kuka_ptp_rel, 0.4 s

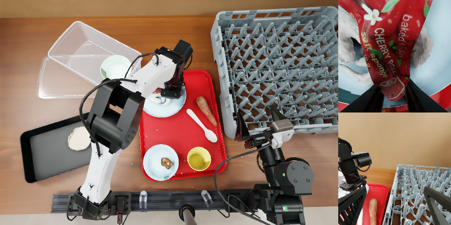R joints 0 0 2 -1 -10 -1, 240 -218 222, 98 18 1, 18 -98 2, 94. L joints -31 134 103 -55 3 -109, 389 1 22, 1 -9 -100, 98 -21 3, 32. Camera 65 29 789, 30 -1 -95, -2 -100 0

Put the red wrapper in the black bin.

L: PTP_REL {A1 0.43, A2 -6.12, A3 6.27, A4 -8.42, A5 0.35, A6 4.85}
L: GRIP(29.1)
